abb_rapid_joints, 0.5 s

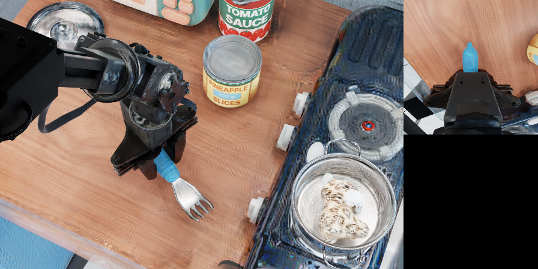R joints 2 17 38 5 34 -69, 269 9 39, 1 0 -100, 92 -39 1, 21. Camera 22 -177 666, 41 22 -88, 47 -88 0
MoveAbsJ [2.3,16.9,37.6,4.6,33.7,-69.0], vmax, fine, tool0;
g_MoveTo 21.3;

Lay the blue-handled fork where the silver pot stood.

MoveAbsJ [2.4,16.1,37.6,3.7,34.7,-68.1], vmax, fine, tool0;
g_MoveTo 0.0;
